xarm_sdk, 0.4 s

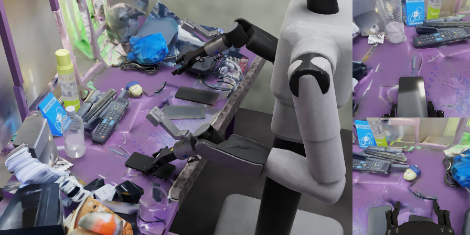R 462 -215 137, 79 13 -60, 17 -98 1, 70. L 410 184 20, 73 -8 -68, -11 -99 0, 69. Camera 27 1017 930, 26 -74 -62, -94 -34 0
right.set_servo_cartesian([462.0, -215.3, 137.4, 179.1, -53.1, 10.8])
right.set_gripper_position(850)
left.set_servo_cartesian([410.0, 183.8, 19.7, 179.9, -47.1, -6.4])
left.set_gripper_position(838)

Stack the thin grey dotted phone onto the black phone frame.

left.set_servo_cartesian([410.0, 184.5, 68.5, 180.0, -47.1, -6.4])
left.set_gripper_position(849)
